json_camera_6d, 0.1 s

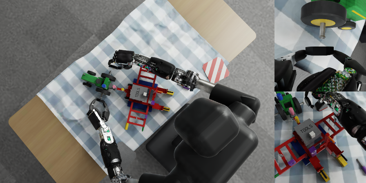R -129 -139 1077, -63 25 73, -77 -27 -58, 47, tips 15 14 146, -2 85 141, -2 40 81, -17 39 79, -33 39 78. L -204 56 1060, 16 -92 35, -79 -33 -51, 47, tips 7 16 147, 22 86 138, 14 40 79, 28 40 75, 44 41 72. Camera 1104, 0 -10 -99
{"right": {"position": [-0.129, -0.139, 1.077], "rotation": [-0.053, 0.931, -0.360, -0.771, -0.267, -0.578], "gripper": 0.047, "thumb": [0.015, 0.014, 0.146], "index": [-0.002, 0.085, 0.141], "middle": [-0.002, 0.040, 0.081], "ring": [-0.017, 0.039, 0.079], "little": [-0.033, 0.039, 0.078]}, "left": {"position": [-0.204, 0.056, 1.060], "rotation": [-0.589, 0.191, 0.785, -0.792, -0.331, -0.513], "gripper": 0.047, "thumb": [0.007, 0.016, 0.147], "index": [0.022, 0.086, 0.138], "middle": [0.014, 0.040, 0.079], "ring": [0.028, 0.040, 0.075], "little": [0.044, 0.041, 0.072]}}

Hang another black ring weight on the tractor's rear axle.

{"right": {"position": [-0.133, -0.135, 1.078], "rotation": [-0.057, 0.923, -0.380, -0.770, -0.284, -0.572], "gripper": 0.031, "thumb": [0.015, 0.014, 0.146], "index": [-0.002, 0.084, 0.141], "middle": [-0.002, 0.040, 0.081], "ring": [-0.017, 0.039, 0.079], "little": [-0.033, 0.039, 0.078]}, "left": {"position": [-0.204, 0.056, 1.060], "rotation": [-0.589, 0.190, 0.785, -0.792, -0.331, -0.514], "gripper": 0.032, "thumb": [0.007, 0.016, 0.147], "index": [0.022, 0.086, 0.138], "middle": [0.014, 0.040, 0.079], "ring": [0.028, 0.040, 0.075], "little": [0.044, 0.041, 0.072]}}
